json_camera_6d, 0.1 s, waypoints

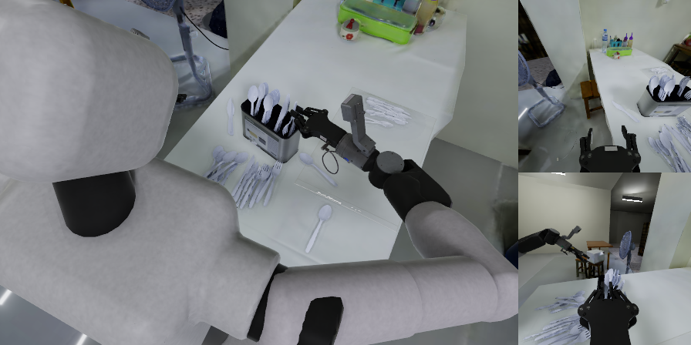R 94 -152 822, -74 -57 36, 67 -63 39, 10. L -251 -239 959, 55 -20 81, 75 55 -37, 70. Camera 839, 0 -52 -85
{"right": {"position": [0.094, -0.152, 0.822], "rotation": [-0.009, -0.529, -0.849, 0.671, -0.632, 0.387], "gripper": 0.010}, "left": {"position": [-0.251, -0.239, 0.959], "rotation": [0.377, -0.809, -0.451, 0.746, 0.554, -0.369], "gripper": 0.070}}

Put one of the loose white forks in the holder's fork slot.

{"right": {"position": [0.091, -0.139, 0.843], "rotation": [-0.025, -0.531, -0.847, 0.664, -0.643, 0.383], "gripper": 0.000}, "left": {"position": [-0.251, -0.239, 0.959], "rotation": [0.377, -0.809, -0.451, 0.746, 0.554, -0.369], "gripper": 0.070}}
